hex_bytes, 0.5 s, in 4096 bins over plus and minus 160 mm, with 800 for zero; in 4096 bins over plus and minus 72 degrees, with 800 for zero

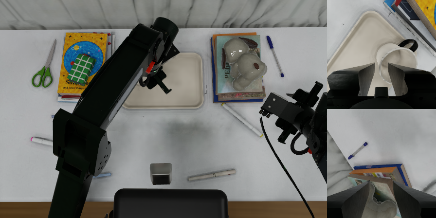R 323 737 215, -5 77 64, -41 56 -72, 35. L -64 764 305, -15 98 13, -63 -19 75, 25. Camera 843, -1 97 26, 100 1 0

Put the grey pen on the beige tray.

87851AB8B636872BD7973E749888258387B19DCB61
